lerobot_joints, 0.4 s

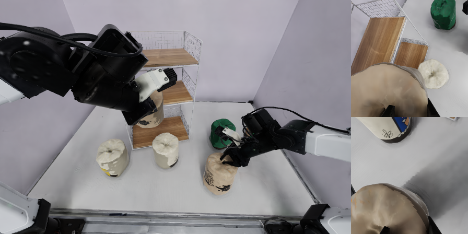R joints 34 73 47 -34 -23 -8, 215 -179 126, 16 57 -81, 76 -59 -26, 35. L joints -67 91 110 -68 -26 7, 227 77 357, 65 -35 -68, -73 -52 -44, 31. Camera -87 6 590, 76 0 -66, 2 -100 2
{"right_j1.pos": 33.7, "right_j2.pos": 72.9, "right_j3.pos": 46.9, "right_j4.pos": -34.3, "right_j5.pos": -23.0, "right_j6.pos": -8.1, "right_grip.pos": 37, "left_j1.pos": -67.0, "left_j2.pos": 91.4, "left_j3.pos": 110.0, "left_j4.pos": -68.4, "left_j5.pos": -26.3, "left_j6.pos": 7.4, "left_grip.pos": 33}

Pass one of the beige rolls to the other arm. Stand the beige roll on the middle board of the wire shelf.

{"right_j1.pos": 41.6, "right_j2.pos": 80.7, "right_j3.pos": 54.0, "right_j4.pos": -28.8, "right_j5.pos": -19.8, "right_j6.pos": -5.1, "right_grip.pos": 33, "left_j1.pos": -67.0, "left_j2.pos": 92.1, "left_j3.pos": 110.3, "left_j4.pos": -68.5, "left_j5.pos": -26.1, "left_j6.pos": 7.3, "left_grip.pos": 30}
